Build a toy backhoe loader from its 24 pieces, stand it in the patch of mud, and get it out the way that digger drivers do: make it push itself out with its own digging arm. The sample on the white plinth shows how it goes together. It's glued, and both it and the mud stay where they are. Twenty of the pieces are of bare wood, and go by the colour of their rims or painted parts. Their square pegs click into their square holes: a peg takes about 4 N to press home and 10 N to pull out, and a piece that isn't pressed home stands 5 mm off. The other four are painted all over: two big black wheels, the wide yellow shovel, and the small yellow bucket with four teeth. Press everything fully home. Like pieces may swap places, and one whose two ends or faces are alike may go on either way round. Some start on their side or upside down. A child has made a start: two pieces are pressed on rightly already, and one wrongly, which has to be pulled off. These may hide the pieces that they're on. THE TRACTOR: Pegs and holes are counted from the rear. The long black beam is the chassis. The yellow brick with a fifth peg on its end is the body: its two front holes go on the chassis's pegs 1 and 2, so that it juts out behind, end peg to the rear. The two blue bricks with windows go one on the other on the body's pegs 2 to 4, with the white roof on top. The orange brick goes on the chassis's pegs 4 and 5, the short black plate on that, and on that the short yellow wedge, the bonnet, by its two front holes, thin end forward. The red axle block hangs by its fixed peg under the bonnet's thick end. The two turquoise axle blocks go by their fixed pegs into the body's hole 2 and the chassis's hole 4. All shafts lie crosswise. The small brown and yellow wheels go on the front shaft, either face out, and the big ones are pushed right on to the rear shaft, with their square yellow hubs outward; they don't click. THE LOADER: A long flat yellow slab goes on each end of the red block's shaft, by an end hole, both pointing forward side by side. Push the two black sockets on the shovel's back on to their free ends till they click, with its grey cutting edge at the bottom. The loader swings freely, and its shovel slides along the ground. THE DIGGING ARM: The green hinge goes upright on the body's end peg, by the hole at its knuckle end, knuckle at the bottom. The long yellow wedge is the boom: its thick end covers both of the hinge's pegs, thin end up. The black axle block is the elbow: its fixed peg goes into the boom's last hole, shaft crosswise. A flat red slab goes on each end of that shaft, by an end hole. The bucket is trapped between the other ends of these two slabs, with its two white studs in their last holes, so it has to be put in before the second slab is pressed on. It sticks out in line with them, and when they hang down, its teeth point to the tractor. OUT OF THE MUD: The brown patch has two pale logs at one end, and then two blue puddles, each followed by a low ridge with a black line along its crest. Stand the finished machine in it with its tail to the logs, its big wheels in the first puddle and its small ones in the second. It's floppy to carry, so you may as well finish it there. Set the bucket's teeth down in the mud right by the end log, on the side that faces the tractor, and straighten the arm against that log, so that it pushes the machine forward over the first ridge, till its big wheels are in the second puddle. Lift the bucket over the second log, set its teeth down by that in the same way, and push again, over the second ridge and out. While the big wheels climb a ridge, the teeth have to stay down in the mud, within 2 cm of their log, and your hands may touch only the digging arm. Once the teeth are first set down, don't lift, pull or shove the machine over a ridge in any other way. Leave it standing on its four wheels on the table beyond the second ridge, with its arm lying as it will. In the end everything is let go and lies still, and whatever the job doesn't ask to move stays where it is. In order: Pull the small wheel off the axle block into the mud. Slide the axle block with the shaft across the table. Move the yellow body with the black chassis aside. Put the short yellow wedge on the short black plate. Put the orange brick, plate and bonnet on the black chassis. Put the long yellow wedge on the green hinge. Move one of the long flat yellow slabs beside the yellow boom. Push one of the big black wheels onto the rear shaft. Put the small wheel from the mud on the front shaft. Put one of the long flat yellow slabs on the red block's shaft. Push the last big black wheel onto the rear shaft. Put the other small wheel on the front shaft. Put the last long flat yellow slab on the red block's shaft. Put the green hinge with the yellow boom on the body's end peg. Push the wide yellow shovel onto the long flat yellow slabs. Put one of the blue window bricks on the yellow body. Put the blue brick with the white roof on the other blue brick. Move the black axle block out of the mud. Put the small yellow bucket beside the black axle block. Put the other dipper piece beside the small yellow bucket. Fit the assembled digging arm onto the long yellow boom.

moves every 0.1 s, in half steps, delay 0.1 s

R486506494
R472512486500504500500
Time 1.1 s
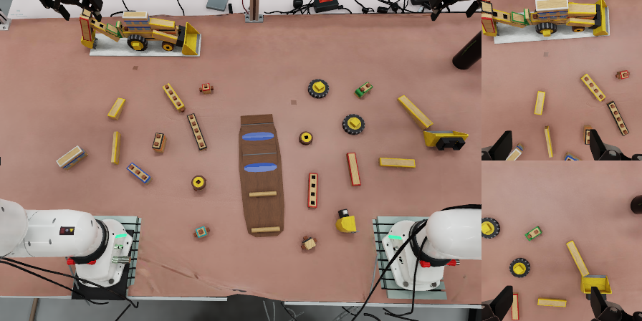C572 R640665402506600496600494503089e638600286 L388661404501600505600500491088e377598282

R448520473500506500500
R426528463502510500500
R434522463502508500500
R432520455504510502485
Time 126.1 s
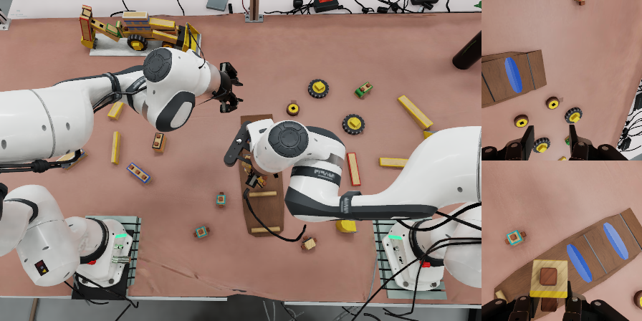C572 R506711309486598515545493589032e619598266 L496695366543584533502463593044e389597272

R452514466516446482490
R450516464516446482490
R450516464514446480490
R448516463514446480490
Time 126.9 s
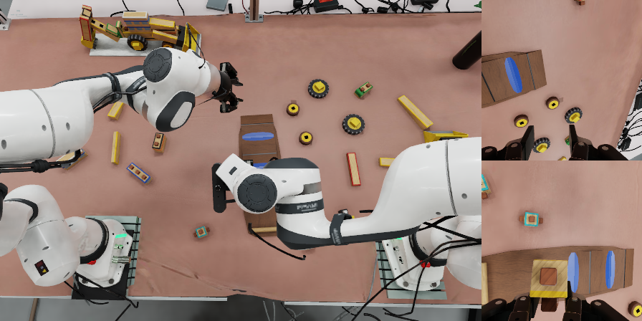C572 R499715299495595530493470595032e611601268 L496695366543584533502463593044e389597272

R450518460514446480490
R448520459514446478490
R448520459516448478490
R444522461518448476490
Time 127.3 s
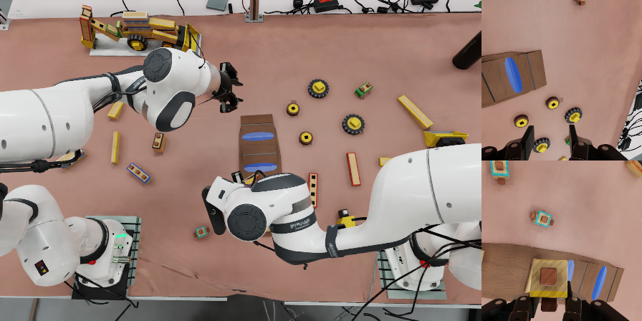C572 R496717294496592538467463587032e606603268 L496695366543584533502463593044e389597272

R444524459518450476490
R442526459518450476490
R442526459518450474490
R442526459518450474490
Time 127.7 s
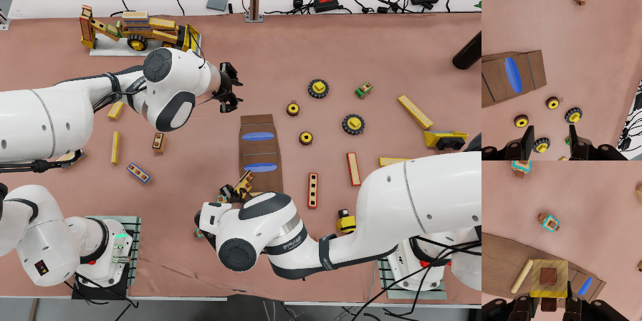C572 R492719290496588547446459573032e601605268 L496695366543584533502463593044e389597272

R444526457518452474490
R446526459516454474490
R450526462514458476490
R456524466512464480490
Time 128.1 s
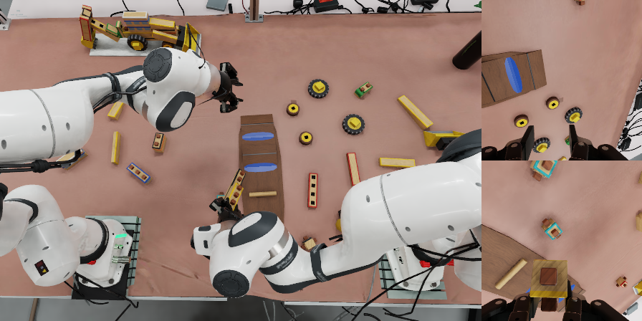C572 R487722286494583556427458554032e594609268 L496695366543584533502463593044e389597272

R464518476506474486490
R468516478504478488490
R470514480504480488490
R470514480506480486490
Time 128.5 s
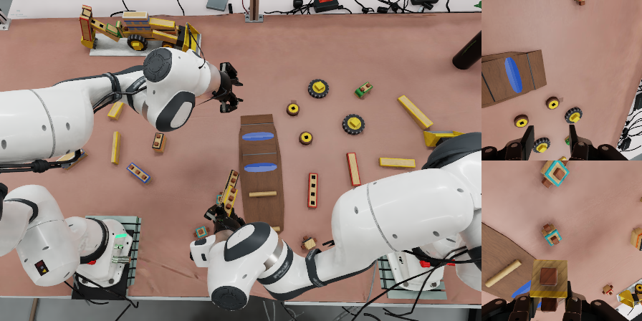C572 R483724283492579560417461540032e590611267 L496695366543584533502463593044e389597272

R468516476508478486490
R468518474508478486490
R470520476504482488490
R476518480500488490490
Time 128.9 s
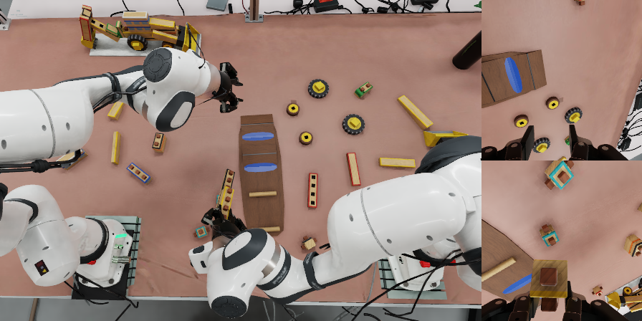C572 R482724282490577564413462532032e589613266 L496695366543584533502463593044e389597272

R480514486498492492490
R482510488498492494490
R482510488498494494490
R484510488498494494490
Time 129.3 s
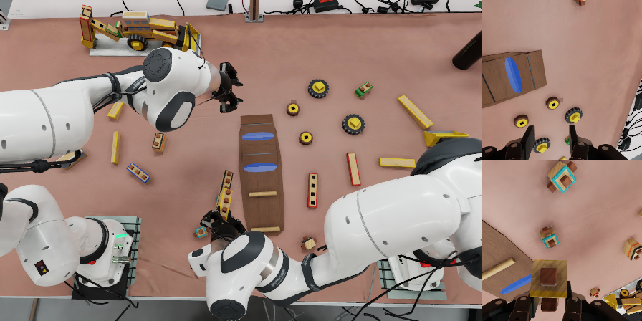C572 R481725281490576564411464529032e587614266 L496696366543584533502463593044e389597272

R484510488498496496490
R488510490
R494506494
hold
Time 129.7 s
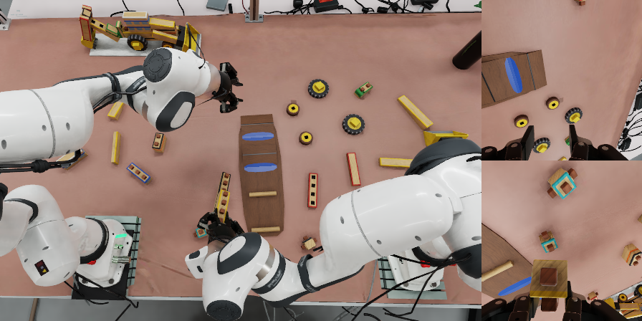C572 R479726279490577563410466527032e586615266 L496696366543584533502463593044e389597272

hold
R502496502
R504496502
R504496500
R504496500
R504496500
R504496502
R504496502
R504496502
R504496502
R504496502
R504496502
R504498502
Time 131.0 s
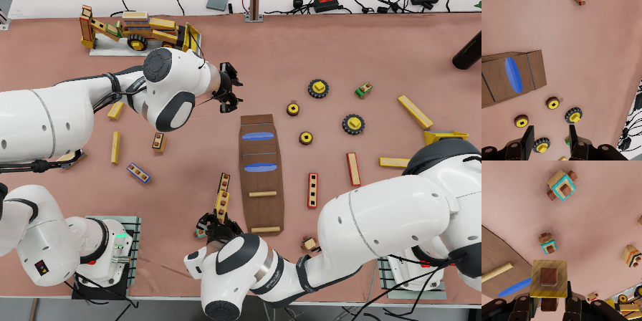C572 R478726279490577563410466527032e585616266 L496696366543584533502463593044e389597272

R504500502
R504502500
R504502500
hold
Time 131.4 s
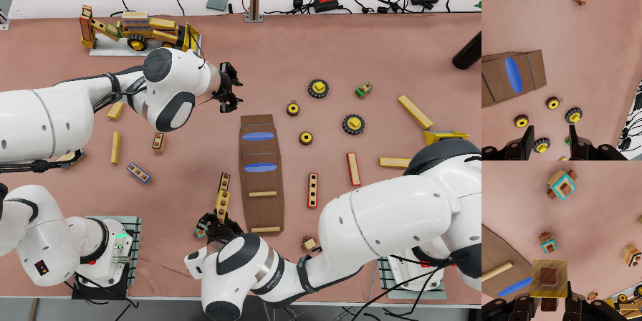C572 R479726279490577563410466527032e586615266 L496696366543584533502463593044e389597272

hold
hold
R484508494508488494490
R470518486518476486490
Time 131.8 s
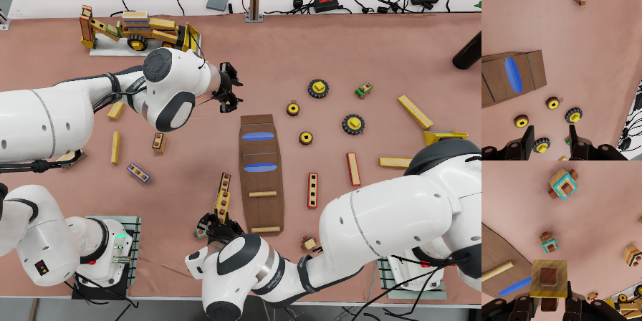C572 R479726279490576564410466526032e585615266 L496696366543584533502463593044e389597272

R458528476526466480490
R448540465528462476490
R436548463530462474490
R430550469530464474490
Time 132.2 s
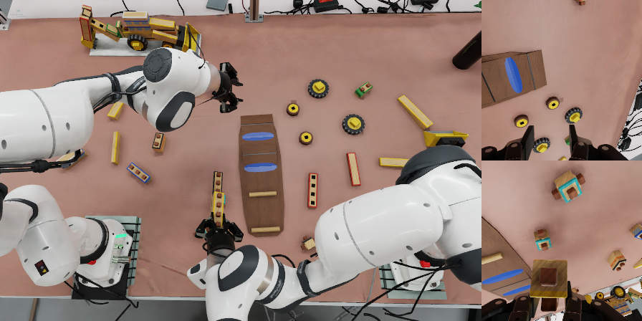C572 R477726277485570570405470509032e583617264 L496696366543584533502463593044e389597272

R426550473530464472490
R426550473530464472490
R430546475530466474490
R438542477526470478490
